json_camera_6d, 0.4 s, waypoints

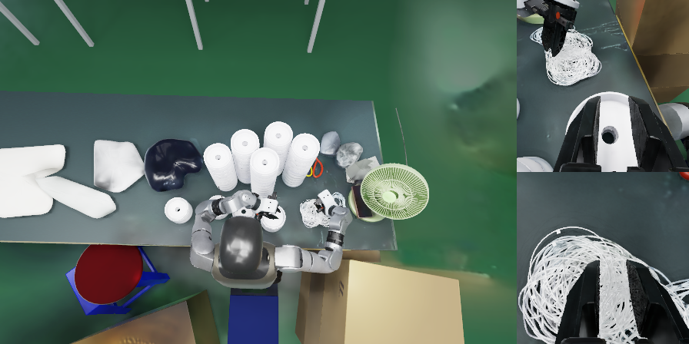R 271 142 1131, -36 -19 91, 84 -50 22, 20. L 79 171 985, 77 44 47, -29 89 -35, 22. Camera 1155, 1 -35 -94
{"right": {"position": [0.271, 0.142, 1.131], "rotation": [-0.418, -0.844, -0.336, 0.835, -0.503, 0.224], "gripper": 0.020}, "left": {"position": [0.079, 0.171, 0.985], "rotation": [0.569, -0.128, -0.813, -0.295, 0.890, -0.347], "gripper": 0.022}}

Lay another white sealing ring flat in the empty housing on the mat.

{"right": {"position": [0.269, 0.152, 1.151], "rotation": [-0.428, -0.841, -0.332, 0.833, -0.510, 0.217], "gripper": 0.021}, "left": {"position": [0.079, 0.171, 0.985], "rotation": [0.569, -0.129, -0.813, -0.295, 0.890, -0.347], "gripper": 0.022}}
